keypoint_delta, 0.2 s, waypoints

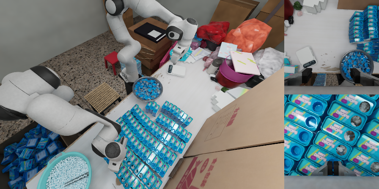R -136 855 51, -1 100 0, -24 0 -97, 3. L 284 595 692, -2 100 -1, -66 -2 -75, 78. Camera 957, 0 85 53, 100 0 0

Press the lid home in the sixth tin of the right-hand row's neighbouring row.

R500500500499500496501500504 L500500501
